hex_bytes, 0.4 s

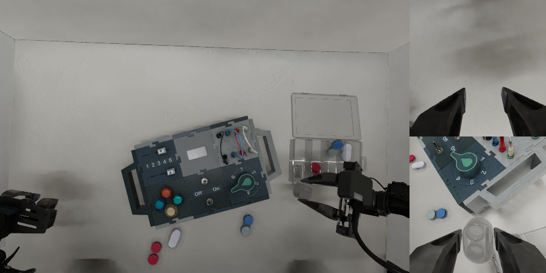R 248 506 -116, -64 77 -2, 31 28 91, 40. L -372 518 -136, -1 100 0, -96 -1 26, 39. Camera 631, 2 100 3, 100 -2 0

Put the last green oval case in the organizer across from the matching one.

896A5578D95BA4E5889C58008008008008008006BD
